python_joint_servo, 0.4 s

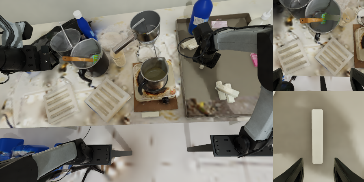R joints 16 116 70 -33 15 48, 396 -265 54, 25 -21 -95, -60 -80 3, 45. L joints 14 77 98 -83 5 11, 276 349 370, 47 0 -88, -2 -100 -1, 98. Camera -8 8 727, 39 10 -92, -5 -99 -14
right.servo_j([0.274, 2.024, 1.223, -0.571, 0.265, 0.835])
right.gripper.move(0.045)
left.servo_j([0.236, 1.337, 1.704, -1.452, 0.089, 0.191])
left.gripper.move(0.098)

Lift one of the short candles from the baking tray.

right.servo_j([0.276, 2.045, 1.193, -0.511, 0.263, 0.837])
right.gripper.move(0.044)
